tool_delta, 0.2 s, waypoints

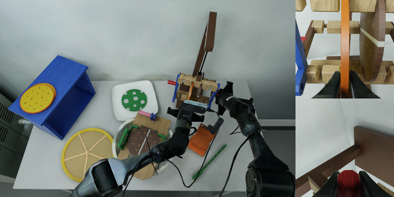R 303 755 471, -3 67 74, -22 72 -66, 17. L 151 721 405, 27 34 90, 96 0 -28, 6. Camera 944, -2 86 51, 100 2 0

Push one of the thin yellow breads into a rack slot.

R500500500499500501483 L506498517499499501495
